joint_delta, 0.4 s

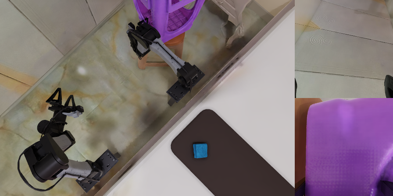R joints -3 188 96 76 64 -82, 467 -483 481, 37 -92 -12, 15 -7 99, 65. L joints -4 108 22 77 48 83, 354 160 784, 61 -78 -10, -24 -6 -97, 98. Camera -46 16 1747, 12 -12 -99, -70 -71 0

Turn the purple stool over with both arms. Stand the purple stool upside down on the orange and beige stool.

R505427427380471626514 L500500500500500500501
